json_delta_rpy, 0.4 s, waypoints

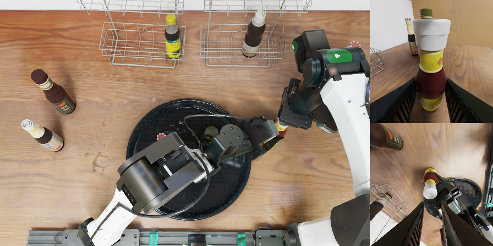R 291 -208 205, 1 5 -100, -94 33 0, 33. L 292 -213 93, 37 -91 -18, -92 -38 -1, 48. Camera 28 30 896, 34 1 -94, 0 -100 0

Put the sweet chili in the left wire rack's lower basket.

{"right": {"position": {"x": -16.2, "y": -43.5, "z": 37.8}, "rotation": {"roll": -11.6, "pitch": -10.0, "yaw": 23.8}}, "left": {"position": {"x": -0.6, "y": -0.8, "z": 13.1}, "rotation": {"roll": -0.4, "pitch": -0.1, "yaw": -0.2}, "grip": 0.03}}
